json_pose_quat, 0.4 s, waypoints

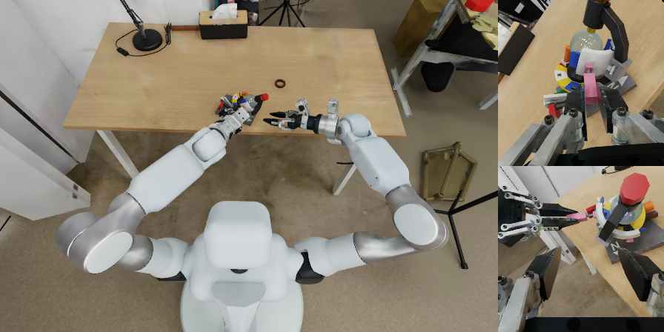R 487 -98 110, 35 90 -26, 80 -43 -41, 60. L 515 13 107, 83 -25 -49, -53 -63 -57, 11. Camera -131 -18 877, 48 -1 -88, 0 -100 1
{"right": {"position": [0.487, -0.098, 0.110], "rotation": [0.444, -0.738, -0.293, -0.415], "gripper": 0.060}, "left": {"position": [0.515, 0.013, 0.107], "rotation": [0.105, -0.756, 0.416, -0.494], "gripper": 0.011}}

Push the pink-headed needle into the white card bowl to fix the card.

{"right": {"rotation": [0.444, -0.737, -0.293, -0.416]}, "left": {"position": [0.521, 0.009, 0.106], "rotation": [0.102, -0.758, 0.417, -0.491], "gripper": 0.000}}
